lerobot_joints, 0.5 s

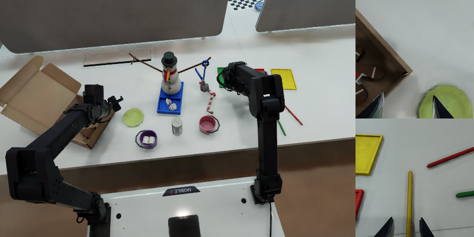R joints 4 133 102 -71 58 108, 413 -426 48, -9 -86 -50, -100 10 1, 26. L joints -8 87 57 -21 -6 -29, 400 263 93, 59 2 -80, 32 -92 22, 47. Camera -101 5 824, 49 -3 -87, -11 -99 -2
{"right_j1.pos": 4.0, "right_j2.pos": 133.5, "right_j3.pos": 101.6, "right_j4.pos": -71.5, "right_j5.pos": 58.5, "right_j6.pos": 107.8, "right_grip.pos": 30, "left_j1.pos": -8.4, "left_j2.pos": 87.1, "left_j3.pos": 57.0, "left_j4.pos": -21.0, "left_j5.pos": -6.4, "left_j6.pos": -29.2, "left_grip.pos": 54}

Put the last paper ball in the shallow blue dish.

{"right_j1.pos": 4.0, "right_j2.pos": 133.5, "right_j3.pos": 101.6, "right_j4.pos": -71.5, "right_j5.pos": 58.5, "right_j6.pos": 107.8, "right_grip.pos": 29, "left_j1.pos": 2.2, "left_j2.pos": 86.5, "left_j3.pos": 55.1, "left_j4.pos": -21.9, "left_j5.pos": -7.7, "left_j6.pos": -21.5, "left_grip.pos": 66}
